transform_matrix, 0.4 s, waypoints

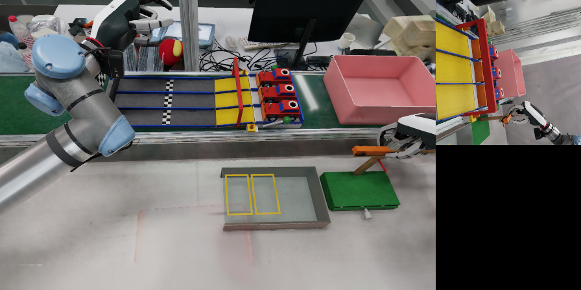R 513 -598 221, -12 52 -85, 99 5 -11, 27, tips -20 116 193, -19 159 194, -17 126 121, -38 126 106, -58 118 91. L 811 42 466, 5 -99 15, 100 5 0, 48, tips 6 104 197, 3 167 198, 8 123 121, 30 123 107, 51 116 93. Camera 183 -26 823, 52 -8 -85, -7 -100 5
right matrix: 0.017 0.992 -0.122 0.513 0.854 0.049 0.518 -0.598 0.520 -0.113 -0.847 0.221; gripper: 0.027; thumb: -0.020 0.116 0.193; index: -0.019 0.159 0.194; middle: -0.017 0.126 0.121; ring: -0.038 0.126 0.106; little: -0.058 0.118 0.091
left matrix: 0.003 0.999 0.049 0.811 -0.154 0.049 -0.987 0.042 -0.988 -0.005 0.154 0.466; gripper: 0.048; thumb: 0.006 0.104 0.197; index: 0.003 0.167 0.198; middle: 0.008 0.123 0.121; ring: 0.030 0.123 0.107; little: 0.051 0.116 0.093

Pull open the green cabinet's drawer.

right matrix: 0.018 0.992 -0.122 0.513 0.853 0.049 0.519 -0.598 0.521 -0.114 -0.846 0.231; gripper: 0.038
left matrix: 0.004 0.999 0.045 0.811 -0.145 0.046 -0.988 0.042 -0.989 -0.002 0.145 0.466; gripper: 0.058; thumb: 0.007 0.105 0.197; index: 0.003 0.166 0.198
